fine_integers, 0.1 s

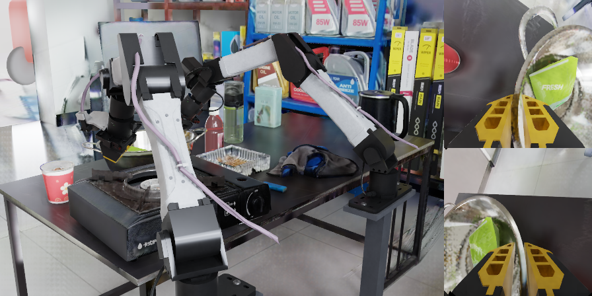R 596 -157 77, 52 42 -74, 24 -91 -35, 13. L 517 72 78, 46 -14 -88, 30 -91 30, 10. Camera -439 720 436, 65 -70 -29, -73 -68 0
59603,-15681,7746,-25936,-1789,-8140,1266,51700,7230,7838,27895,5344,6379,964

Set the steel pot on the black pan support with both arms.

60222,-15577,13931,-25644,-1878,-9122,0,52428,7416,13767,27636,5209,7286,0
